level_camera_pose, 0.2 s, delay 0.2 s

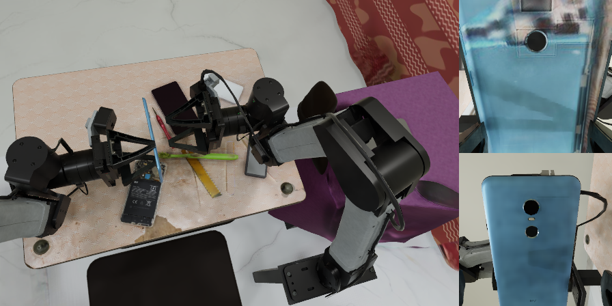R -29 572 269, -97 0 -24, 1 100 -2, 98. L -72 572 220, 97 -1 26, -2 -100 2, 72. Camera 728, 13 92 37, 99 -14 0
R493643317403500476501600498098 L482643305597499526498400502072

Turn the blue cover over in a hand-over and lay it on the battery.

R488643316404500473501600497098 L482643305597499526498400502066
